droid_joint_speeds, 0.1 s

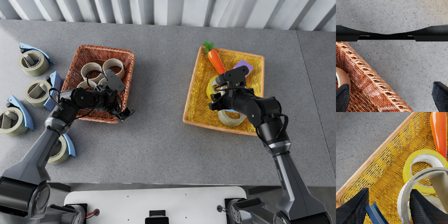R joints 10 78 -72 7 52 -15, 350 -213 196, 60 23 -77, 36 -93 0, 45. L joints -15 95 -72 -30 47 52, 369 115 115, 38 -45 -81, -79 -62 -3, 96. Camera -2 -1 868, 40 -5 -92, -4 -100 4

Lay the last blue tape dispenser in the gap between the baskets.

[0.21, 0.17, -0.27, 0.29, 0.17, -0.42, 0.67, 0.07, 0.37, -0.43, -0.21, 0.29, 0.44, 0.03]
